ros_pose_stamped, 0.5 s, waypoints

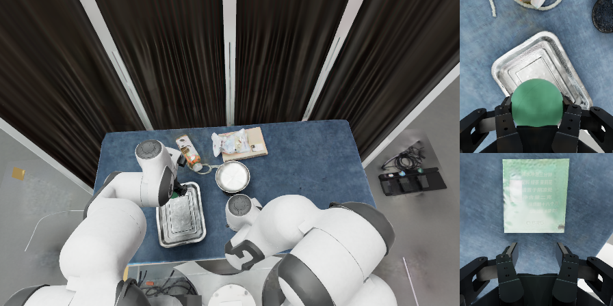R 289 -40 34, 0 -1 -100, -87 -49 1, 50. L 413 200 173, -1 0 -100, -39 -92 1, 50. Camera 50 -4 1171, 45 -1 -89, -5 -100 -1
right_pose: {position: {x: 0.2892, y: -0.0400, z: 0.0341}, orientation: {x: 0.863, y: -0.506, z: 0.004, w: 0.006}}
right_gripper: {position: 0.0497}
left_pose: {position: {x: 0.4134, y: 0.2001, z: 0.1727}, orientation: {x: 0.980, y: -0.201, z: -0.003, w: 0.002}}
left_gripper: {position: 0.0502}

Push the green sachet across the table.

right_pose: {position: {x: 0.2916, y: -0.0377, z: 0.0125}, orientation: {x: 0.861, y: -0.508, z: 0.002, w: 0.003}}
right_gripper: {position: 0.0496}
left_pose: {position: {x: 0.4135, y: 0.2003, z: 0.1728}, orientation: {x: 0.979, y: -0.201, z: -0.002, w: 0.002}}
left_gripper: {position: 0.0106}
